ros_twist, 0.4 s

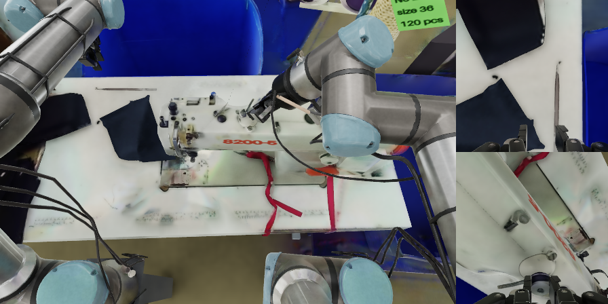R 384 -85 301, 21 43 -88, -80 60 10, 22. L 639 384 193, -1 0 -100, 100 1 -1, 34. Camera 9 -4 851, 43 -2 -90, -1 -100 2

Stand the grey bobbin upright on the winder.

right_twist: {linear: {x: 0.002, y: -0.001, z: -0.008}, angular: {x: 0.00, y: 0.00, z: 0.00}}
right_gripper: {position: 0.000}
left_twist: {linear: {x: 0.000, y: 0.000, z: 0.000}, angular: {x: 0.00, y: 0.00, z: 0.00}}
left_gripper: {position: 0.034}
